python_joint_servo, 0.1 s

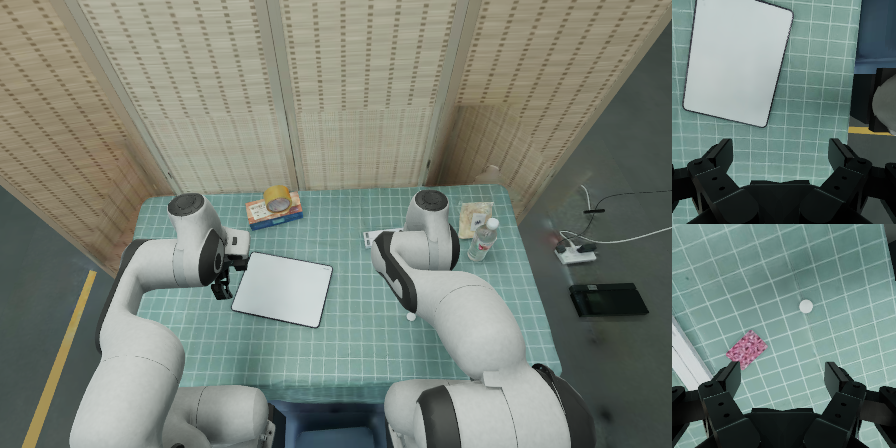R joints -3 -25 5 -155 2 130 67, 375 -236 235, 0 0 -100, -93 37 0, 73. L joints 1 -40 0 -154 -1 112 45, 322 249 308, -4 -1 -100, -100 -1 4, 85. Camera -107 -43 1251, 53 1 -85, -2 -100 -3
right.servo_j([-0.045, -0.443, 0.086, -2.705, 0.044, 2.262, 1.163])
right.gripper.move(0.073)
left.servo_j([0.015, -0.698, -0.007, -2.690, -0.014, 1.953, 0.782])
left.gripper.move(0.085)

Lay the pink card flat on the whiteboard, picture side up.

right.servo_j([-0.074, -0.231, 0.122, -2.647, 0.063, 2.399, 1.337])
